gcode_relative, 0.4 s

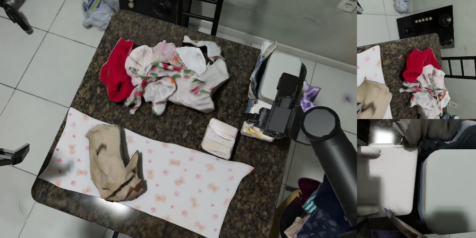R 538 -163 79, 18 0 -98, -3 -100 0, 81. L 260 475 223, 77 -23 -60, -27 -96 2, 107. Camera 219 14 959, 27 9 -96, 32 -95 0

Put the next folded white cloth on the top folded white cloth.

T1 G91 G1 X-6.8 Y4.1 Z22.3 A0.0 B0.0 C0.0 S71.6
